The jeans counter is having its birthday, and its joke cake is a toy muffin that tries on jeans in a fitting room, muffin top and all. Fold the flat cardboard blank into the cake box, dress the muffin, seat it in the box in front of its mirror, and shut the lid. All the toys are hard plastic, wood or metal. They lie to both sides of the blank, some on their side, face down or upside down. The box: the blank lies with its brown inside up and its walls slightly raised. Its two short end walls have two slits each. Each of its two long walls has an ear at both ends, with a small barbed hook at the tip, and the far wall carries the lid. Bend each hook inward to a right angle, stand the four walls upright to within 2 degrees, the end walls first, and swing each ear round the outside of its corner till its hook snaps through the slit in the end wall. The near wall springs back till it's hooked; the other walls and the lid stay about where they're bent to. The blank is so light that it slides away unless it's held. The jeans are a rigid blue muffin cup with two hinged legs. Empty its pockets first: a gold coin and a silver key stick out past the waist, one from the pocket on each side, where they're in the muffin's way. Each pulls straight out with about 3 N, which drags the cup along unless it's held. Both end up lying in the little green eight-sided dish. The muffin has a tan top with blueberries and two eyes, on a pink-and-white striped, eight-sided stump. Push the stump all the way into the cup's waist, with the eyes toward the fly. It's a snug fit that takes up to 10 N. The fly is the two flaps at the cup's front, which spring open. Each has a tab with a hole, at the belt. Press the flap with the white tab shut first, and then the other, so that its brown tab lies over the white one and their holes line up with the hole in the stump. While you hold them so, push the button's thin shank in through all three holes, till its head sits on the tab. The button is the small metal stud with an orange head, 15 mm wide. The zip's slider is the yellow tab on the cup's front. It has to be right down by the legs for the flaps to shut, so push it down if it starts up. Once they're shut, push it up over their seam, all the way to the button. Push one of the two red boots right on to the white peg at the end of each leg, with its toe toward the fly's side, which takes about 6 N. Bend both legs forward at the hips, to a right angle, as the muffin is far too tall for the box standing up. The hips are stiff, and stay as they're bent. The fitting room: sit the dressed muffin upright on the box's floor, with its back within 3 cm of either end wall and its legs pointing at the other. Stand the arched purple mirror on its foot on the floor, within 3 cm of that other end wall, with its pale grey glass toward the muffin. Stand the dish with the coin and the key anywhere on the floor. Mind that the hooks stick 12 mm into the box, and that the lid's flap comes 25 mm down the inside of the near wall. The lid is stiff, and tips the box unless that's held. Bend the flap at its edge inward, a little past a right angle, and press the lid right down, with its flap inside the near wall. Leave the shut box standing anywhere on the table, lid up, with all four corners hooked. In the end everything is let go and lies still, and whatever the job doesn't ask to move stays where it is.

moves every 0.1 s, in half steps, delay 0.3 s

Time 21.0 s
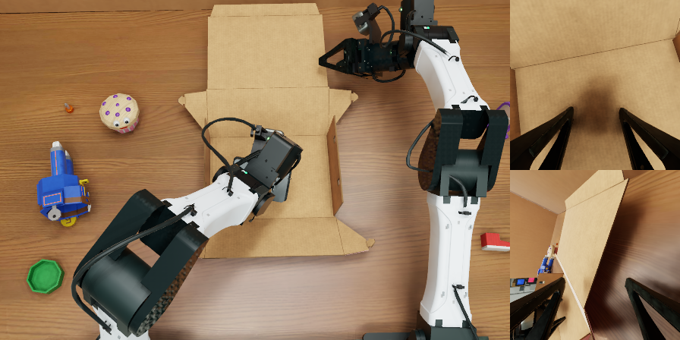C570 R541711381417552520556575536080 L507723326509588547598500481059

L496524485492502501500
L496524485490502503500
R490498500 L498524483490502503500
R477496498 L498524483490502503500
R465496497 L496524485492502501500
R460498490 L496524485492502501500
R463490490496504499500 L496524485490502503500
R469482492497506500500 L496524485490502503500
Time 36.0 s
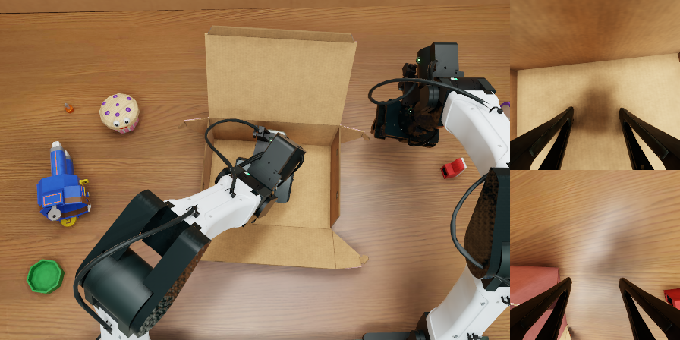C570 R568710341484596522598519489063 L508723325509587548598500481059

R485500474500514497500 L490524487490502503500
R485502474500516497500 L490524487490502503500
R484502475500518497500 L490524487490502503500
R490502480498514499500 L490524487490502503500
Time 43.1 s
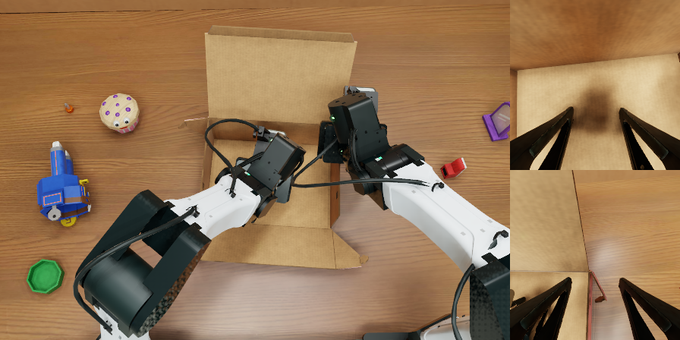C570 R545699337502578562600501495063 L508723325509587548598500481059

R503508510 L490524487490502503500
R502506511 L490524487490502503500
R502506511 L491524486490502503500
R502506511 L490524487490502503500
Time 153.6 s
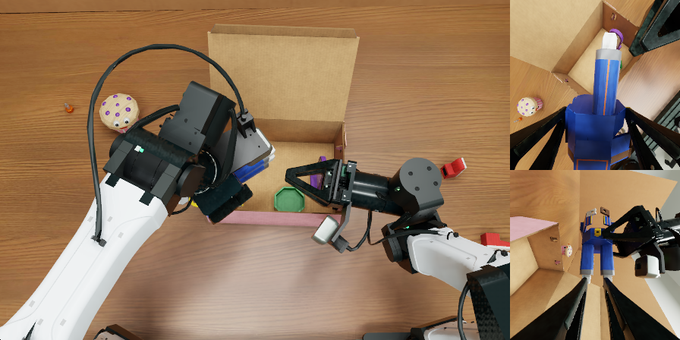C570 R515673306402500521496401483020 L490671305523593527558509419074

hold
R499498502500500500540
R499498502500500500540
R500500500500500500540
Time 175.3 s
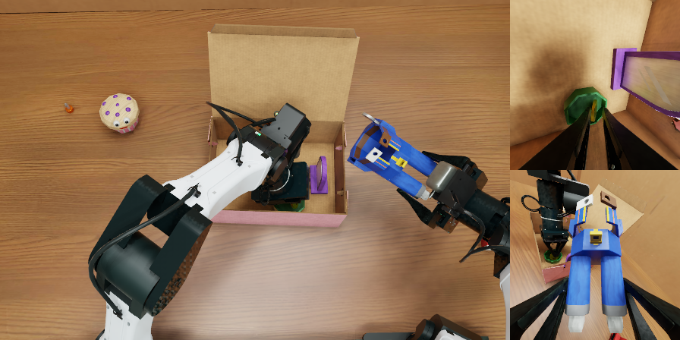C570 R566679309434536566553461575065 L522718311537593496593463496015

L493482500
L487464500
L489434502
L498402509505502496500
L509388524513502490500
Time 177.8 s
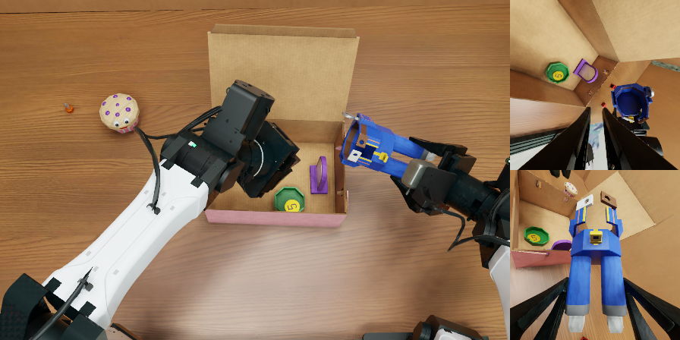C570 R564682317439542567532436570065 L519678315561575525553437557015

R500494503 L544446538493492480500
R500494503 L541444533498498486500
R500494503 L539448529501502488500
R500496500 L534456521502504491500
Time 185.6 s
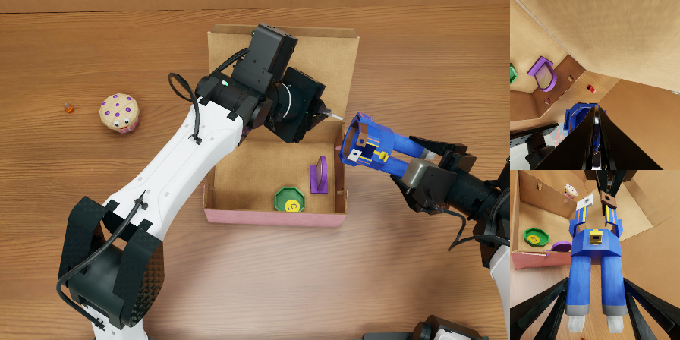C570 R564681317438541567532436569066 L532676334571568521541437566003

L463522445528552513498
L463522445527554510498
L463524443527554510498
L465520447525552506498
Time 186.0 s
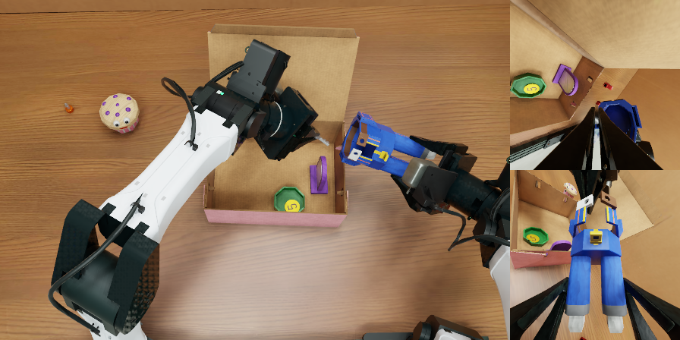C570 R564681317438541567532435569066 L528682327568573513560436548003

L469514452524546505498
L474508458520540503498
L479500467514530501498
L481496471511526498498
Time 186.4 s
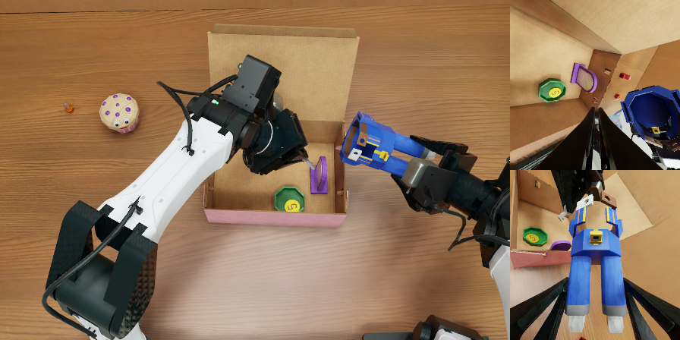C570 R564681318438541567532435569066 L524689320565576504573437526003

L480496473510522497498
L479500472508520499498
L481500471508518499498
L483496472507518498498
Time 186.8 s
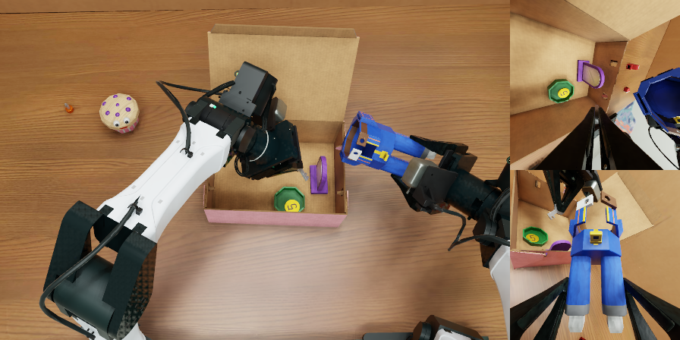C570 R564681318438541567532435569066 L522692317564577499577437511003

L483494472507518498498
L482494474507518498498
L484492478505512496498
L486488482504508495498
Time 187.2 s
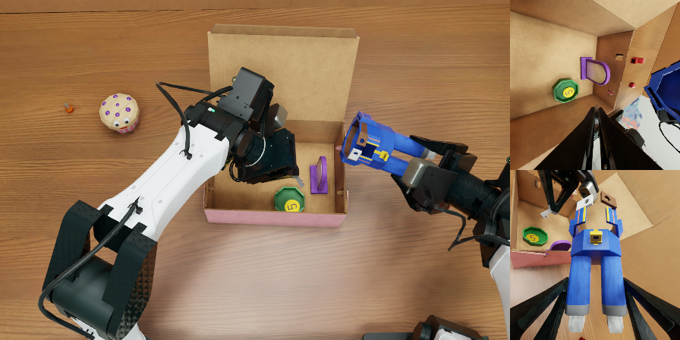C570 R564681318438541567532435569066 L520694315563578497578437504003

L489486484502506497498
L491484486502504497498
L490484487
L490484487
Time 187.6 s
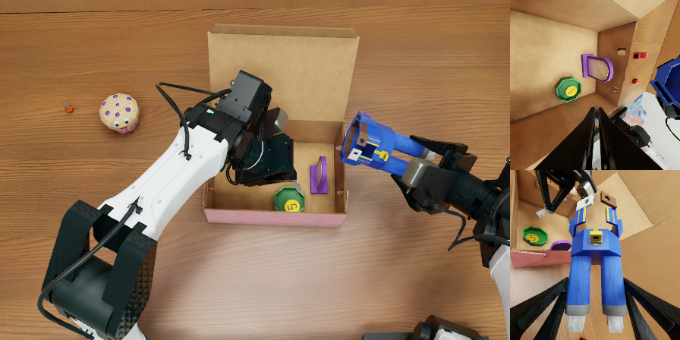C570 R564681318438541567532435569066 L520695313562578495578438499003

L491486488
L494494491
L498500493
hold
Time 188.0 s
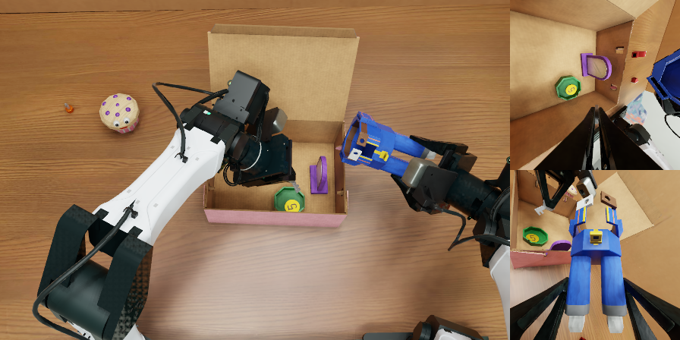C570 R564681318438541567532435569066 L519693313563578495578437498003

hold
hold
hold
L502530501
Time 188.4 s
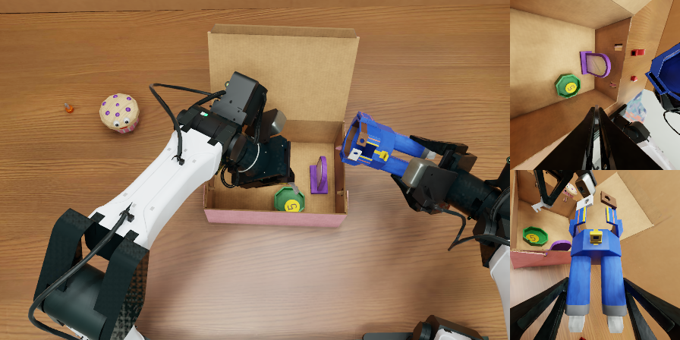C570 R564681318438541567532435569066 L518693312563577495577436497003

L500560503
L502554501
L502566501
L504576505
L502580501493500502498
L502576497492500504498
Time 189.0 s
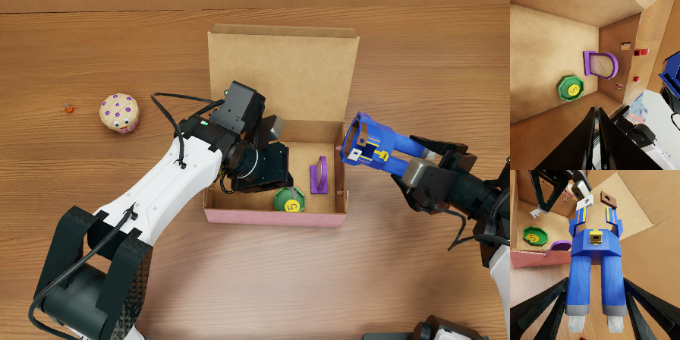C570 R564681318438541567532435569066 L518698311564577496576436496003

L506564499493500502498
L507558500493498502498
L507554498493498502498
L505544496493498502498
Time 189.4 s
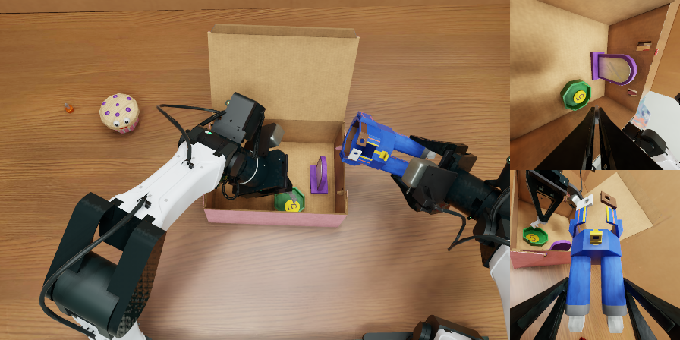C570 R564681318438541567532435569066 L519706312564576496576435496003

L508540496493500502498
L511538496493500502498
L514540495493498502498
L514540495493498502498
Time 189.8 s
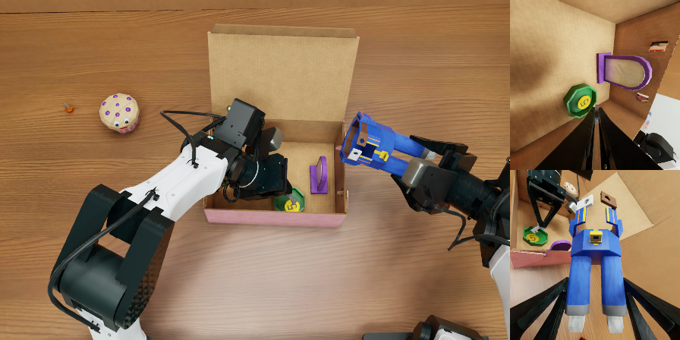C570 R564681318438541567532435569066 L519711312565576497576435495003

L512542494492498504498
L512538491492498504498
L509534492492498504498
L508528493492498504498
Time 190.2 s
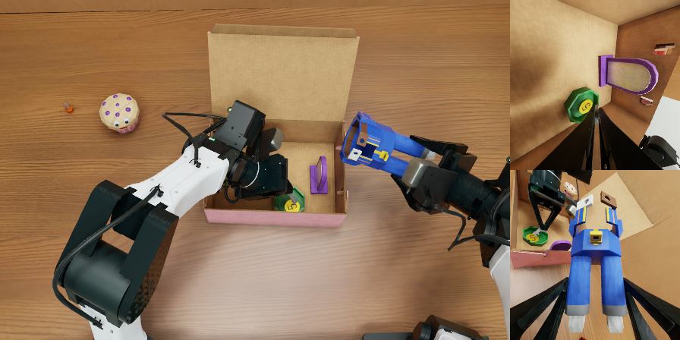C570 R564681318438541567532435569066 L519713313565576497576435495003

L508526493494498505498
L508526493495500504498
L506526495495500504498
L505522496495498504498
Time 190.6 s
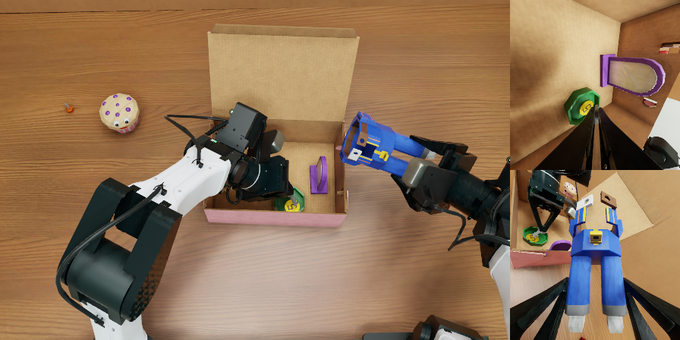C570 R564681318438541567532435569066 L520714313565576497576435496003

L503514500
L502504501
hold
hold
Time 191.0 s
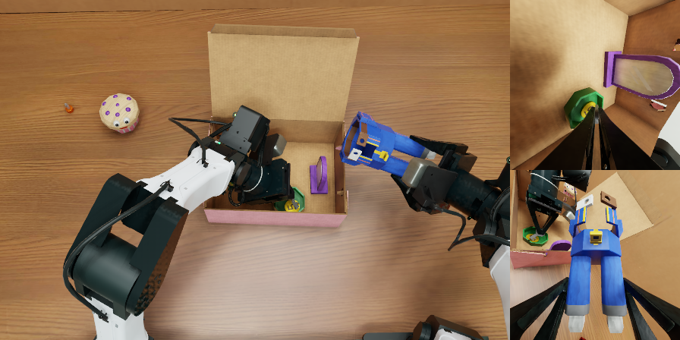C570 R564681318438541567532435569066 L521717312564577495577436498003

hold
L500500503502500501514
L500500503502500501513
L502500501500500500508
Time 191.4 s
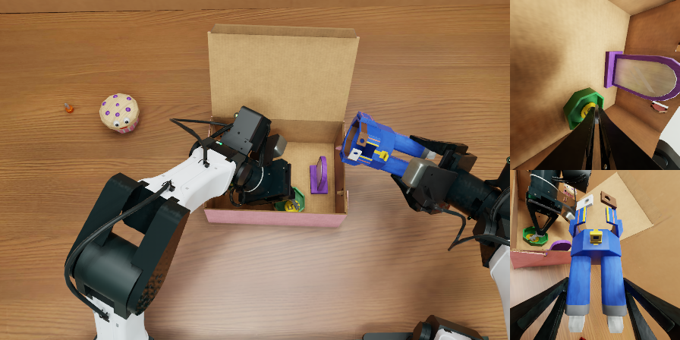C570 R564681318438541567532435569066 L521717312564577495577436498003

hold
hold
hold
L492482501
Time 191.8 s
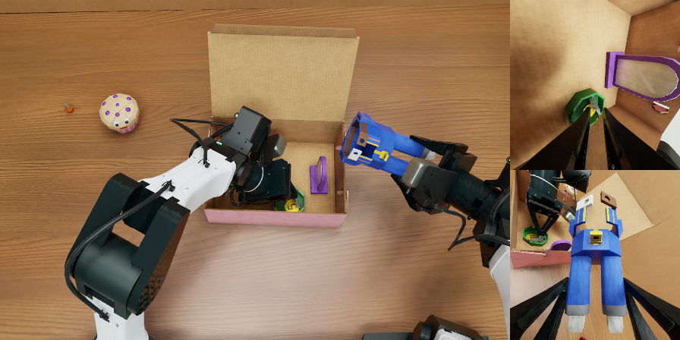C570 R564681318438541567532435569066 L521718312563577495577437498015

L480464503
L482426504
L489384514509502494500
L499348529517502490500
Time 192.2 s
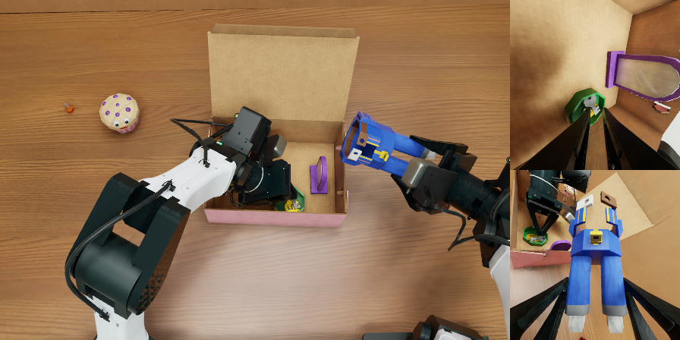C570 R564681318438541567532435569066 L520718311563578493578437500015

L496340532520502490500
L471374539520496497500
L447408545522490504500
L427430548523486510500
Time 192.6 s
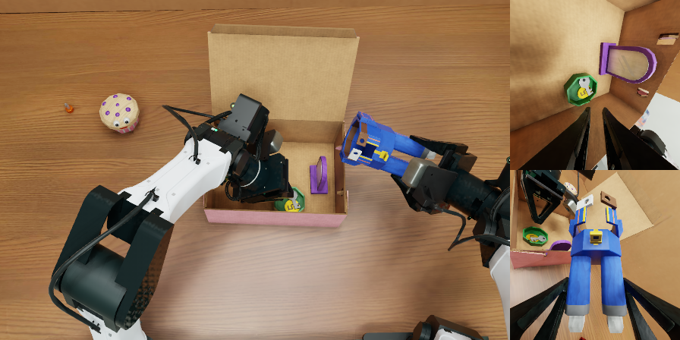C570 R564681318438541567532435569066 L518706309560579490580440503015

L441444539521490508500
L437452541522490511500
L428460543522490514500
L413464550522486517500
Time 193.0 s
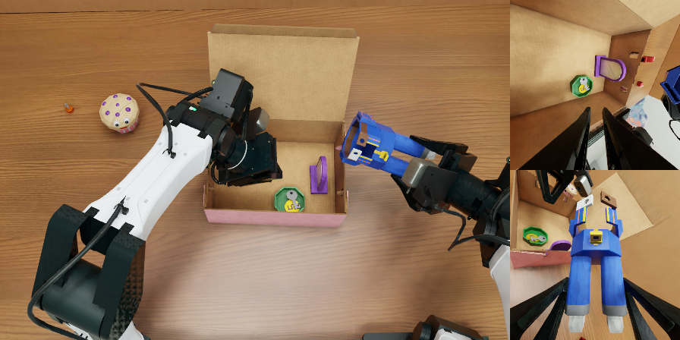C570 R564681318438541567532435569066 L511695315558581497581442505015

L432462541522490514500
L431462539519490514500
L425464541518490516500
L411464549520486520500
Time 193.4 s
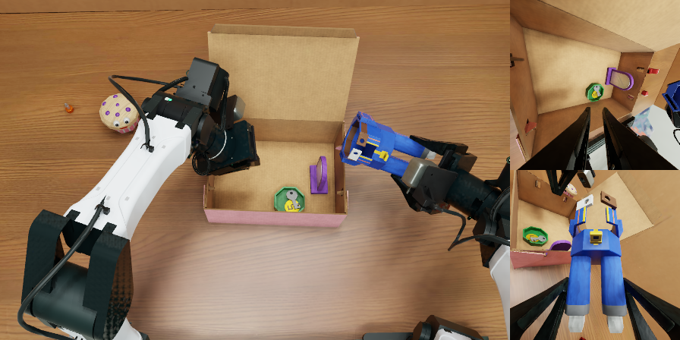C570 R564681318438541567532435569066 L501694320552585505585448508015

L429468539518490516500
L428472536514492518500
L421472539513490520500
L410474548514488521500
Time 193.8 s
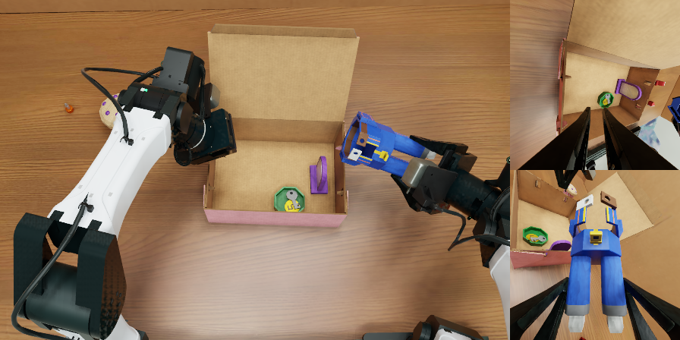C570 R564681318438541567532435569066 L490693326544589512588454513015

L428484536511492518500
L426492532507492520500
L421494536504492521500
L408492544505488524500
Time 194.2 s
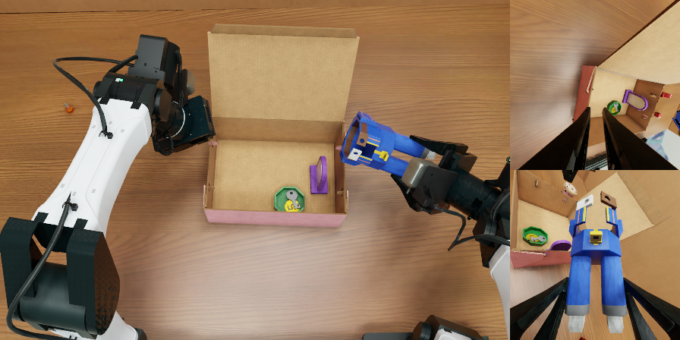C570 R564681318438541567532435569066 L479690332536591520590461516015

L424492535504492521500
L425490531504494521500
L419490535503494522500
L405490541502490524500
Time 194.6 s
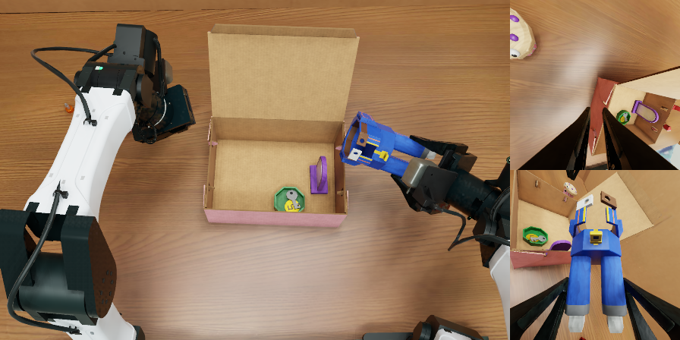C570 R564681318438541567532435569066 L469691337527594522592468522015

L422492531502492521500
L423498530502494521500
L420502530500494523500
L409506535499494524500
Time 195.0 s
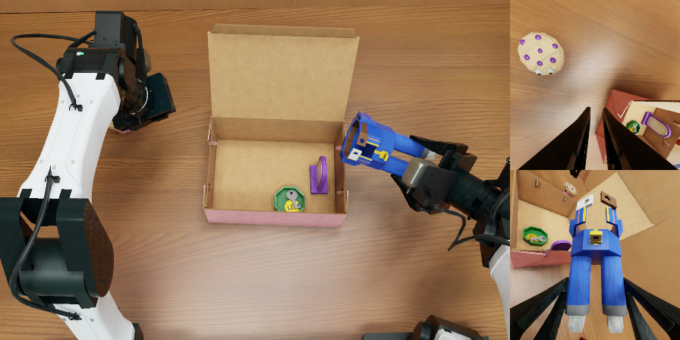C570 R564681318438541567532435569066 L458691343517596524594477527015

L422504524499496522500
L434508518497498520500
L446510515498500519500
L449514515498500516500
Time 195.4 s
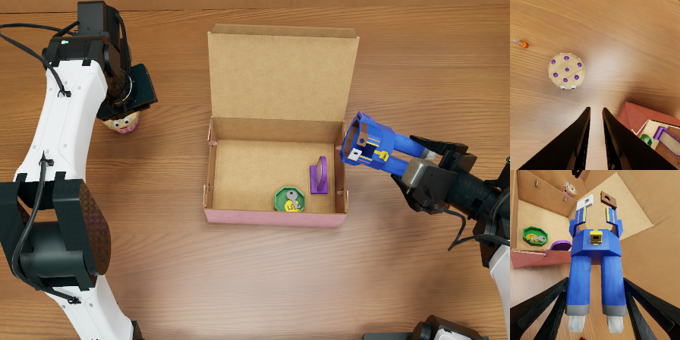C570 R564681318438541567532435569066 L448693348508597524594485531015

L452514514499500514500
L455508517502500514500
L462502514503500512500
L465498514503500510500
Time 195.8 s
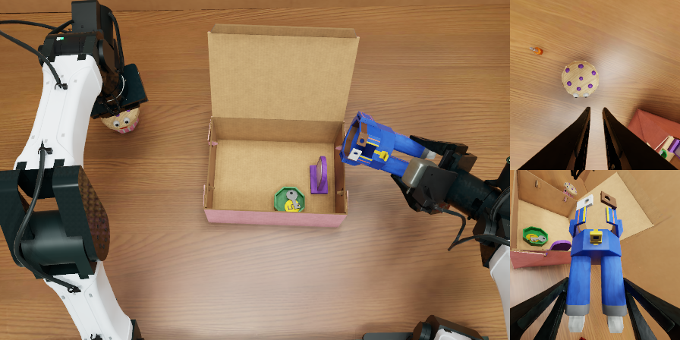C570 R564681318438541567532435569066 L442697350501598521595492532015

L466498512503500510500
L466500512503498510500
L466500512503500510500
L470498510501500508500
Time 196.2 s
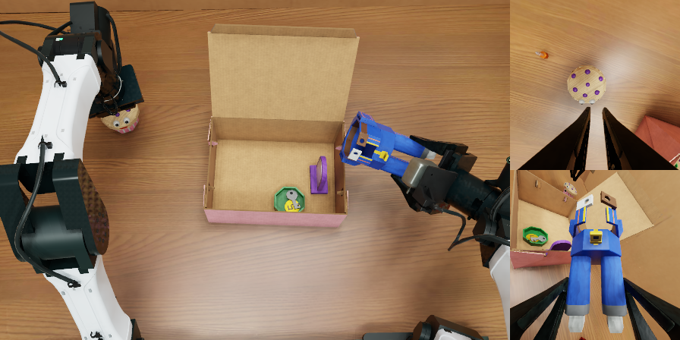C570 R564681318438541567532435569066 L439699351497598521595496532015

L474496508501500506500
L477492508
L479488504
L481488506
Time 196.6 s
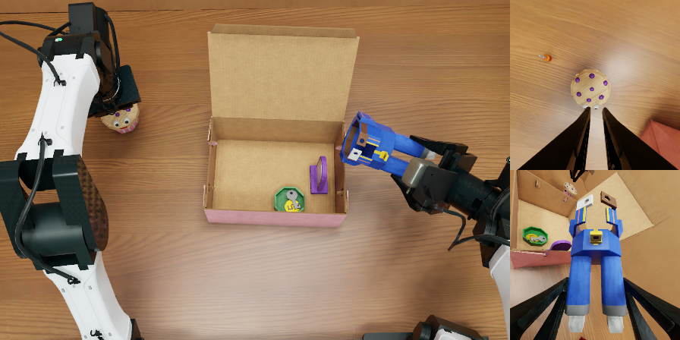C570 R564681318438541567532435569066 L437701352495598521595498532015

L481490506
L483492502
L491498498
L497500498
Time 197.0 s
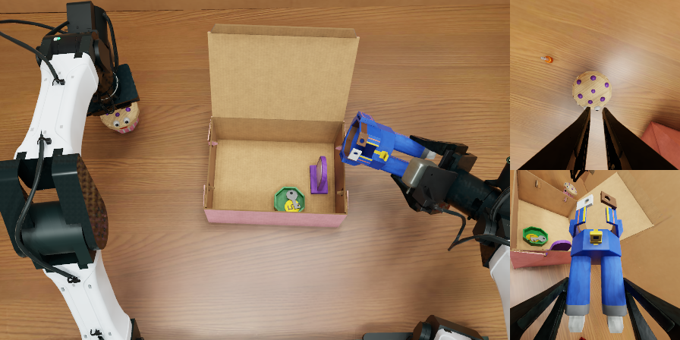C570 R564681318438541567532435569066 L436700353495597522595498532015

hold
hold
hold
hold
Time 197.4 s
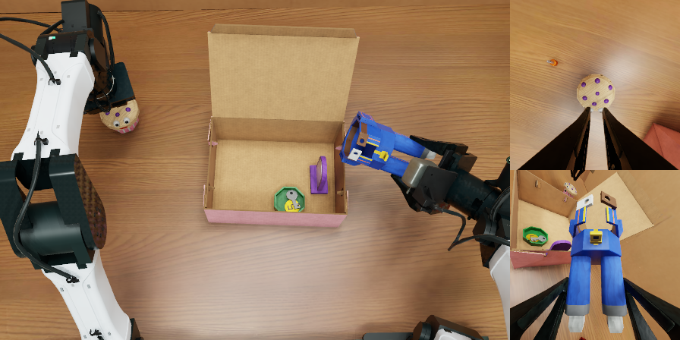C570 R564681318438541567532435569066 L434700353493597522595499532015

hold
L500500500500500500540
L500500500500500500540
L500500500500500500540
L500500500500500500534
L500500500500500500522
